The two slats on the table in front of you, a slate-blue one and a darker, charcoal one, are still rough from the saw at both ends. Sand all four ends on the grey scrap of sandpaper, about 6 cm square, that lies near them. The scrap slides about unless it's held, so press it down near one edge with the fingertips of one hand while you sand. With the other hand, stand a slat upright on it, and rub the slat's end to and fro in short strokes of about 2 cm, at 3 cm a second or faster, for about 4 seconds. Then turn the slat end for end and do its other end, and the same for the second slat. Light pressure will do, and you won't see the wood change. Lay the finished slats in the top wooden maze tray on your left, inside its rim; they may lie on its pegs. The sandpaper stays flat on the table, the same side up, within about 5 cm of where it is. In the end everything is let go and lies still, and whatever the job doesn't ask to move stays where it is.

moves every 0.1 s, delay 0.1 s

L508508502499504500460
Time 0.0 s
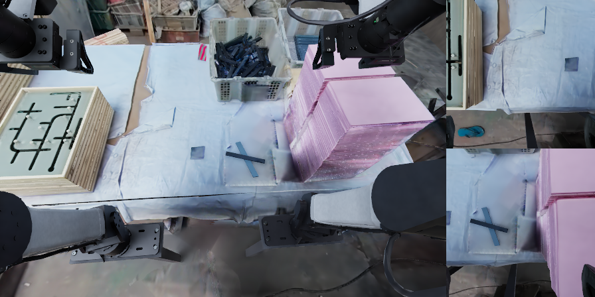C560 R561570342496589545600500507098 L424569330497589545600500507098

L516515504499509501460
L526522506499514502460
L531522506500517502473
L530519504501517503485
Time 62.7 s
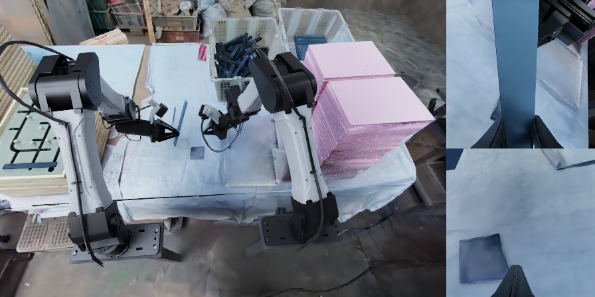C560 R484675367426567501510510599000 L461664360589542517538450422021

R480517492504484514500 L496485512524503489490
R482513492505486514500 L496484513523503490490
R485511491504487513500 L497485510520502490490
R488509489503488511500 L497487509518502491490
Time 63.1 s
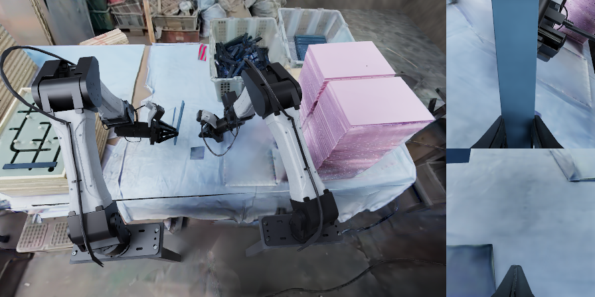C560 R479682368419559495497505600000 L460664361592533520532462413021

R490505490502490510500 L497487508515501492490
R492502490500493507500 L498488510520502491490
R494500491499495506500 L499489511525503489490
R495500491498496504500 L501491510527504488490
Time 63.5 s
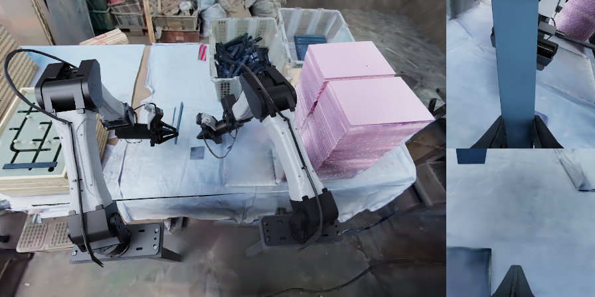C560 R477684368416554491490501600000 L461665362594528521529472408021

R496500491498497504500 L502490509528504488490
R496501491498497503500 L502488509526503489490
R497502490498497503500 L501485508520502491490
R497502492498498503500 L500484507514501492490
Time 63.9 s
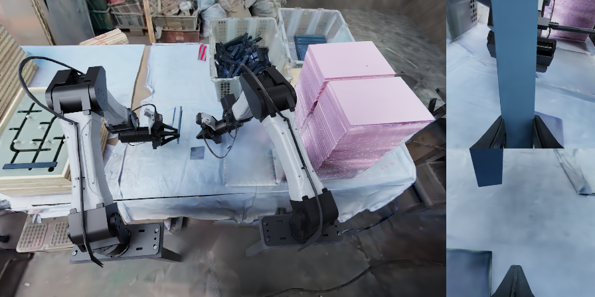C560 R477683367416553490489501599000 L462667362596518521524489403021

R498501494 L499484508511500493490
R499500497 L499485507508500494490
R500500498 L499486506506499494490
L498487506506499494490
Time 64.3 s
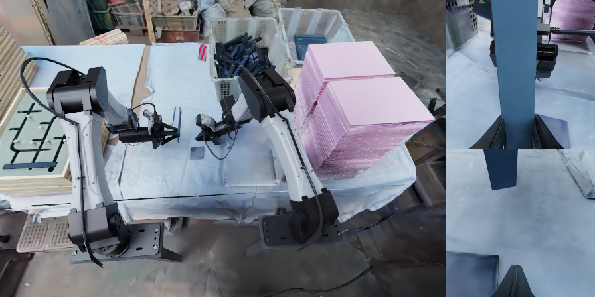C560 R476684366415550488487502599000 L462666363596515522523494403021

L499488503502500494490
R501501498 L500491501500500496490
R501501498 L499495504504500498490
R501501498 L499498502
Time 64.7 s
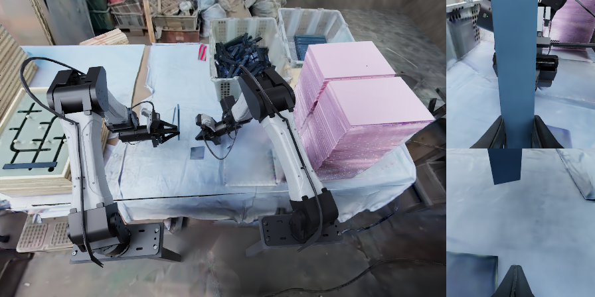C560 R476683366414550488487501599000 L462663364597510522523496403021

R501501498
R501501498
hold
hold
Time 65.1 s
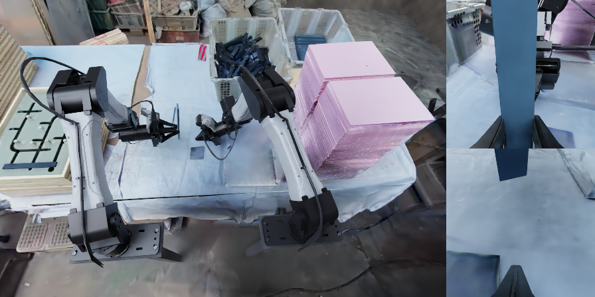C560 R476684366414550488487502599000 L462663364597509522523498403021

hold
hold
hold
hold
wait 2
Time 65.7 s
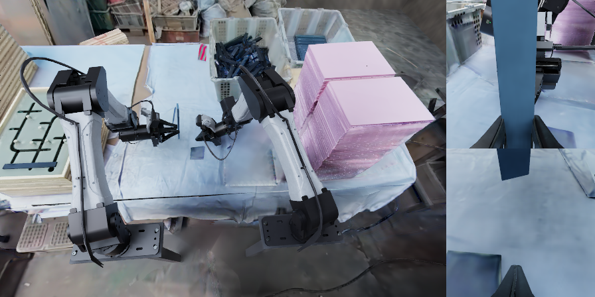C560 R476684365414550488487502599000 L462663364597509522523498403021

hold
R504501492 L503501498
R509503484501501499500 L507502496500501501490
R512504478500502499500 L513502488496503500490
R511500481501503500500 L519502483494505500490
R509499489502505500500 L523502482497506500490
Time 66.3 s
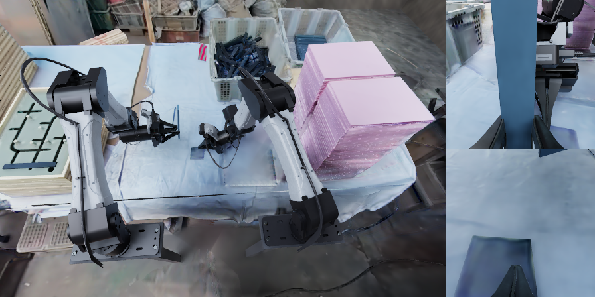C560 R480689357415551487488504599000 L462664364597509522523499403021

R507500494502506500500 L527504482500507501490
R505503502502505500500 L527506480499507501490
R504508505501503499500 L526506481499507501490
R503508506 L519504485498505501490
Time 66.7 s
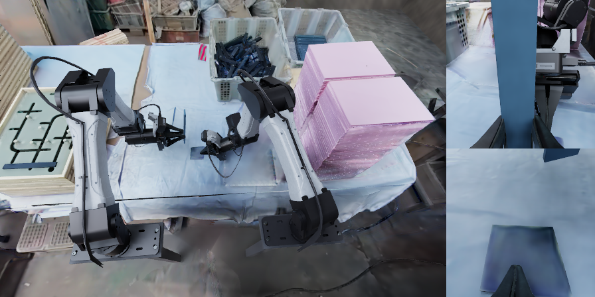C560 R481690353414550492491502600000 L468665359598509517517499401021

R505512505 L517505486498505500490
R506516505 L515507486497504500490
R506518505 L516509486498505501490
R506519505 L514507488498504500490
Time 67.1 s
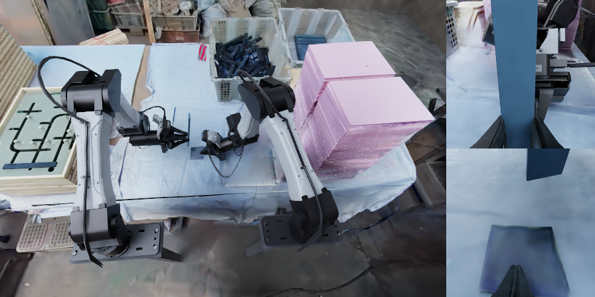C560 R481690353413548491491502600000 L472666357599509513513499401021

R507518505501502496500 L512507490499503501490
R507518505501503495500 L510508492
R507518505502503494500 L510509490496503500490
R507518505502503494500 L511510488493503500490
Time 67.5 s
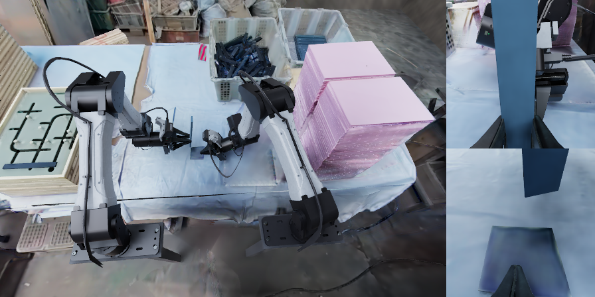C560 R481690353412546490490503599000 L474668356599509512512502401021

R507518505502503494500 L511511490497503500490
R507518505502503494500 L509506495501503501490
R507518505502503494500 L507503496
R507518505502503494500 L506501497
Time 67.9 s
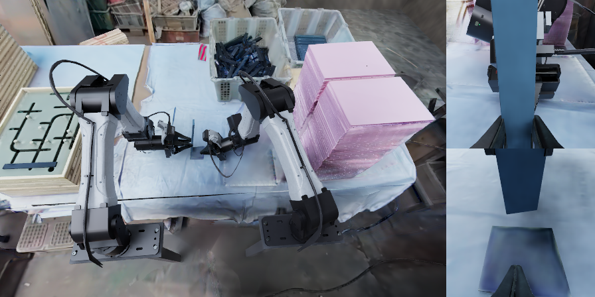C560 R481690353412546490490503599000 L475670354599509510511497401021

R507518505502503494500 L506501498
R507518505501503494500 L506501497
R507518505501503494500 L506501497
R507518505502503494500 L506501497
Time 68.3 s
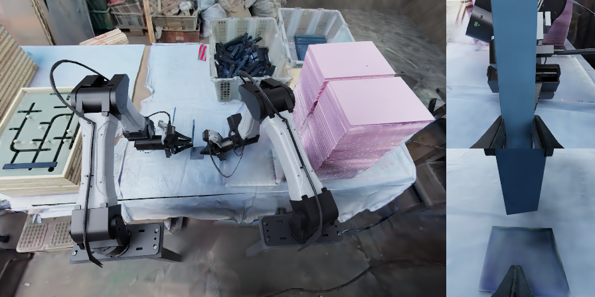C560 R481690353412546490490503599000 L475670354599509510510498400021

R507518505502503494500 L504501498
R507518505502503494500 L502501498
R507518505501503494500
R507518505501503494500
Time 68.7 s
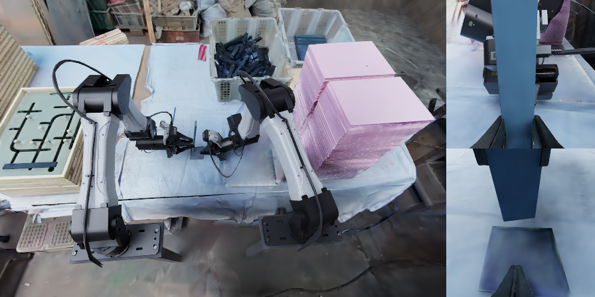C560 R481690353412546490490503599000 L477671354599509508508499400021

R507518505502503494500 L506508499498501500490
R507518505502503494500 L511515499498503500490
R507518505501503494500 L510521495496503499490
R507518505501503494500 L506523495497502500490
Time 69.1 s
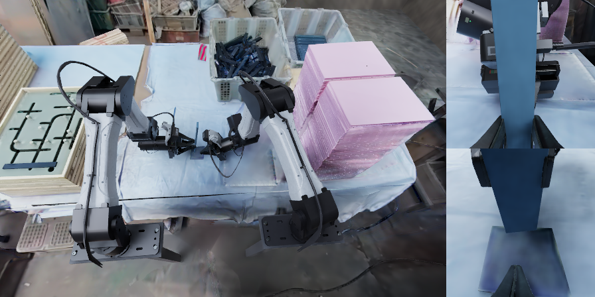C560 R481690353412546490490503599000 L479674353599510507507499400021

R507518505502503494500 L501519496
R507518505502503494500 L499516495
R507518505501503494500 L499514503
R507518505501503494500 L499516509
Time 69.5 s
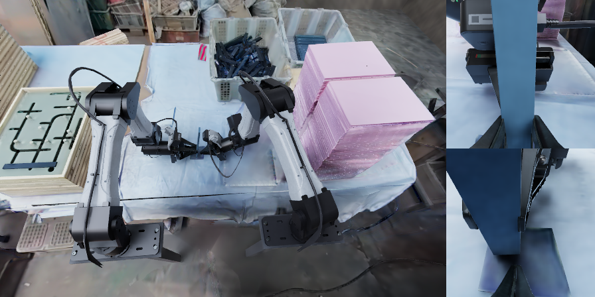C560 R481690353412546490490503599000 L480678351600507505506496400021

R507518505502503494500 L498515515502500503490
R507518505502503494500 L498514519503500505490
R507518505501503494500 L498511509504500507490
R507518505501503494500 L499509498505500508490
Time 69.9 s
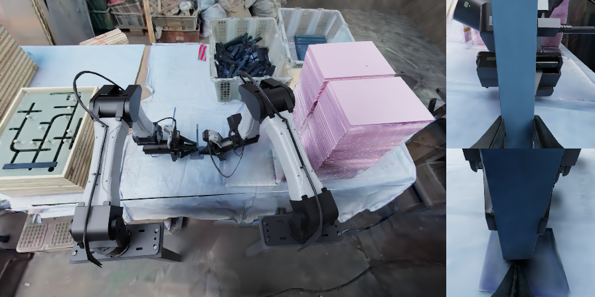C560 R481690353412545490490503599000 L480678354600502506506493400021

R507518505502503494500 L499510489504500508490
R507518505502503494500 L499512484502500509490
R507518505501503494500 L499514493499500508490
R507518505501503494500 L498516504499500508490
